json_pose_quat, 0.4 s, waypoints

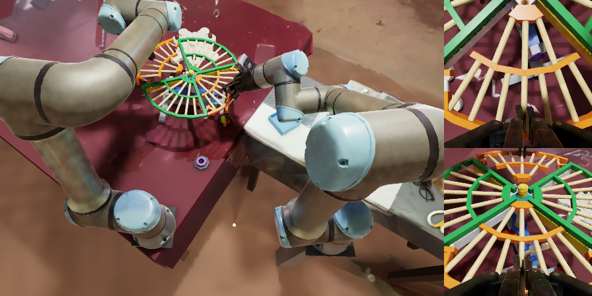R 465 56 198, 32 64 -70, 91 -40 5, 8. L 602 353 215, 2 -2 -100, -91 42 -3, 7. Camera -198 44 975, 47 3 -88, 3 -100 -1
{"right": {"position": [0.465, 0.056, 0.198], "rotation": [0.192, -0.766, -0.513, -0.338], "gripper": 0.008}, "left": {"position": [0.602, 0.353, 0.215], "rotation": [0.004, -0.539, 0.842, -0.016], "gripper": 0.007}}

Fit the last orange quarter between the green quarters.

{"right": {"rotation": [0.192, -0.766, -0.513, -0.337], "gripper": 0.000}, "left": {"position": [0.600, 0.348, 0.215], "rotation": [0.005, -0.540, 0.842, -0.018], "gripper": 0.000}}
